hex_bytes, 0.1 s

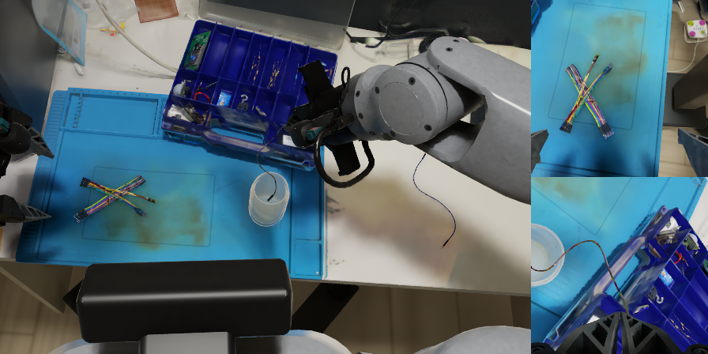R 81 676 373, -47 83 29, -41 -50 76, 0. L -237 693 287, 45 89 5, 10 0 -99, 83. Camera 846, 6 91 41, 100 -7 0

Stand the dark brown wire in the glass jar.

7E37AA84B800800800FFF800800800800800800000
